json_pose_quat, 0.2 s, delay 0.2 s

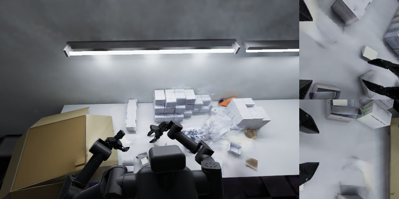R 419 63 85, -16 60 -78, 97 26 0, 61. L 360 260 138, 34 -47 -82, -81 -59 0, 108. Camera -90 72 1263, 64 -2 -77, -3 -100 0
{"right": {"position": [0.419, 0.063, 0.085], "rotation": [0.260, -0.576, -0.749, -0.200], "gripper": 0.061}, "left": {"position": [0.360, 0.260, 0.138], "rotation": [0.136, 0.850, -0.432, 0.271], "gripper": 0.108}}

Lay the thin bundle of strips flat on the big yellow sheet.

{"right": {"position": [0.471, 0.033, 0.074], "rotation": [0.227, -0.590, -0.754, -0.178], "gripper": 0.070}}
